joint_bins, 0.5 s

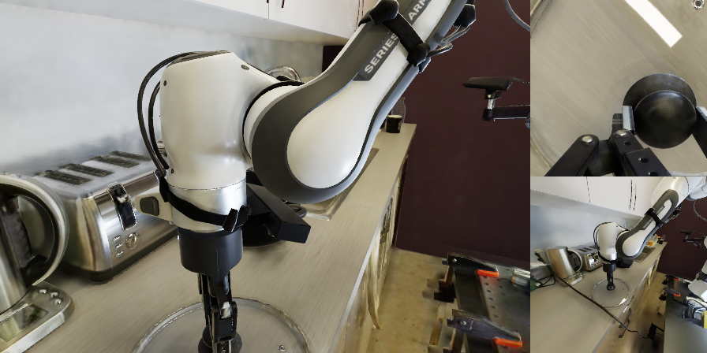R joints 29 29 4 -109 -3 138 -9, 524 351 54, -2 2 -100, -68 73 2, 46. Camera 327 646 396, 38 -87 -33, -92 -40 0

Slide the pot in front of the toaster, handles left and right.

126 128 130 128 126 128 130 213
